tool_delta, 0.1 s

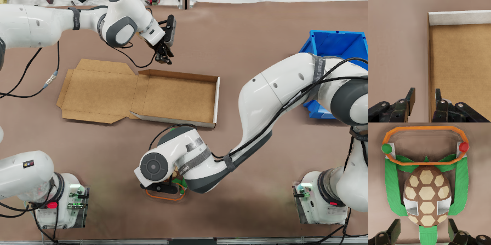R -63 911 196, 3 97 26, -99 0 14, 71. L -66 879 631, 38 92 -5, -12 0 -99, 31. Camera 1036, 0 93 36, 100 0 0

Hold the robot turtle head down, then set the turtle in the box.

R501501519500500500499 L502516502499489489501
